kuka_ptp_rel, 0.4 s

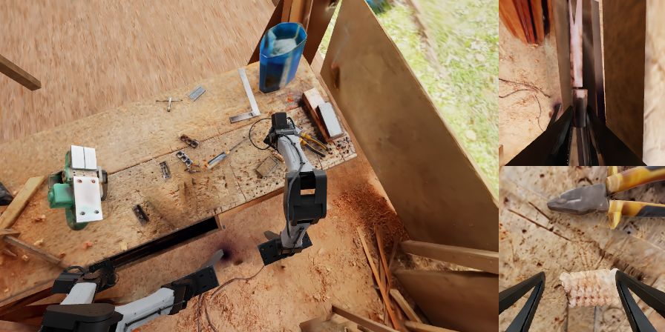R joints -17 114 77 -40 11 41, 388 -353 37, 16 -25 -95, -86 -51 -1, 98. L joints 61 109 46 -6 -1 -27, 172 513 -36, 16 32 -93, 99 -5 15, 20. Camera 141 -98 871, 25 -10 -96, -37 -93 0

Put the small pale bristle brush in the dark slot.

R: PTP_REL {A1 -0.03, A2 0.03, A3 0.00, A4 0.10, A5 0.05, A6 0.06}
L: PTP_REL {A1 0.08, A2 -0.35, A3 -0.11, A4 0.11, A5 0.37, A6 -0.02}
L: GRIP(0.0)
